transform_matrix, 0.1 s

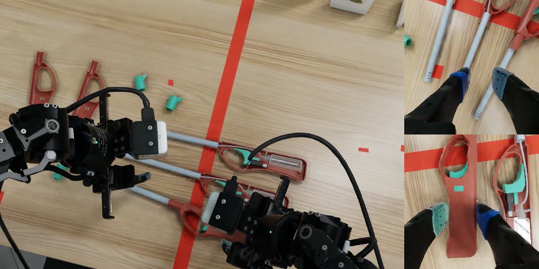R 188 -65 14, 7 50 -86, 99 -14 0, 29. L 243 76 50, 15 -49 -86, -95 -31 1, 24. Camera 58 -54 902, 28 7 -96, 24 -97 0
right matrix: 0.118 0.991 0.070 0.188 0.853 -0.137 0.504 -0.065 0.509 0.001 -0.861 0.014; gripper: 0.029
left matrix: 0.268 -0.951 0.154 0.243 -0.816 -0.310 -0.488 0.076 0.512 0.005 -0.859 0.050; gripper: 0.024

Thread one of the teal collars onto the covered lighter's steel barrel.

right matrix: 0.111 0.991 0.071 0.189 0.854 -0.132 0.503 -0.065 0.508 0.005 -0.861 0.014; gripper: 0.018
left matrix: 0.478 -0.832 0.281 0.279 -0.715 -0.554 -0.426 0.074 0.510 0.003 -0.860 0.062; gripper: 0.025
